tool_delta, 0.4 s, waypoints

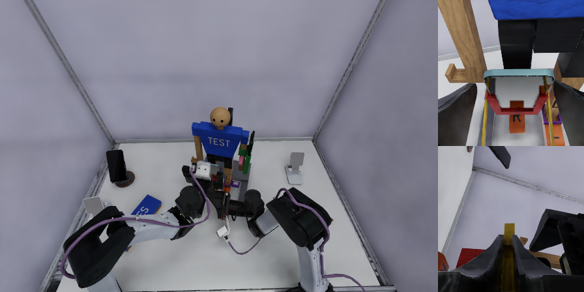R -47 706 414, -99 3 15, -8 -94 -32, 12. L -41 623 481, 21 -10 97, 98 0 -21, 86. Camera 836, 0 72 69, 100 0 0

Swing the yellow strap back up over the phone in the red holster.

R498501500499500499524 L500501487499500501500
